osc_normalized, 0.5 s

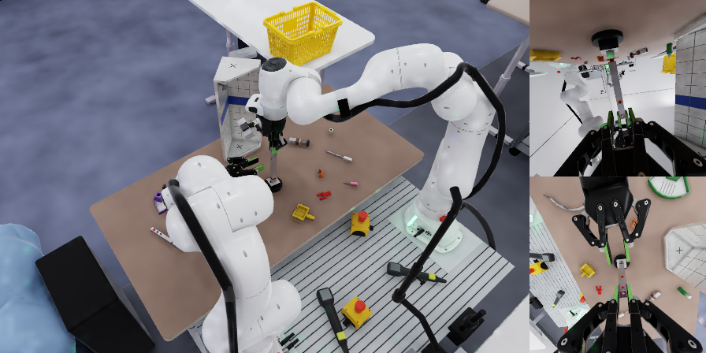R 430 12 207, 1 1 -100, 98 -18 0, 19. L 435 77 163, -9 -99 -6, 100 -9 1, 36. Camera -274 578 1171, 50 -38 -78, -60 -80 0

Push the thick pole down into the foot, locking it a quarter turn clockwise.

[0.005, -0.004, 0.031, 0.004, -0.011, 0.015, 0.13, 0.017, -0.121, 0.045, 0.181, -0.008, -0.115, 0.17]
